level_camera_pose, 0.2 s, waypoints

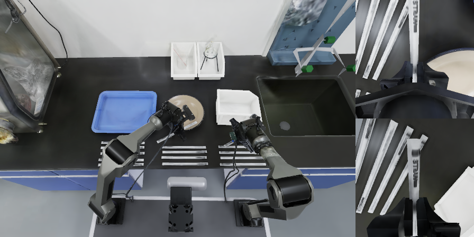R 272 863 382, 12 96 24, -47 -15 87, 4. L -13 890 431, 10 99 9, -50 -2 87, 6. Camera 970, -1 87 49, 100 1 0
R568716345512596524453485587004 L497722358510599509450498587006

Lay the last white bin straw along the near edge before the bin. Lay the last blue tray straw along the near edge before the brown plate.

R569730350516597518478486597000 L504730353512599504478499597000
